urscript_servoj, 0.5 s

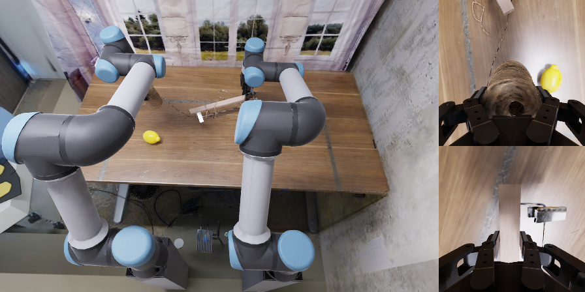R joints -182 -52 75 -113 -88 68, 724 -126 110, 0 3 -100, -94 -35 -1, 27. L joints -182 -69 86 -108 -103 94, 636 311 215, 0 -22 -97, -99 10 -3, 64. Camera -152 -6 1080, 52 0 -86, 2 -100 1
servoj([-3.1680, -0.9032, 1.3099, -1.9696, -1.5401, 1.1903]) # right
rq_move(173) # right
servoj([-3.1728, -1.1965, 1.4989, -1.8853, -1.7946, 1.6425]) # left
rq_move(63) # left

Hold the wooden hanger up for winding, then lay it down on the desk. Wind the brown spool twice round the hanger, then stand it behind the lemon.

servoj([-3.1770, -0.8817, 1.3440, -2.0273, -1.5551, 1.1634]) # right
rq_move(254) # right
servoj([-3.2131, -1.1893, 1.5688, -1.9545, -1.6964, 1.6289]) # left
rq_move(182) # left
